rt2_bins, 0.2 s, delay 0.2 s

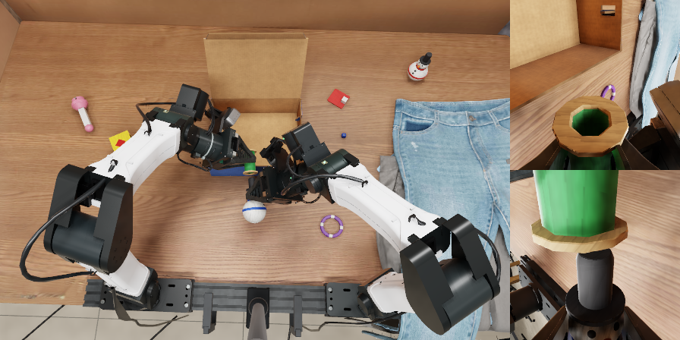R 212 13 117, -10 70 -70, 12 -69 -71, 30. L 290 30 127, -7 -79 -61, -2 -61 79, 24. Camera -8 6 910, 33 1 -94, 3 -100 0

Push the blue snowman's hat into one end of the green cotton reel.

0 128 130 129 128 131 127 203 128 128 128 128 128 128 220
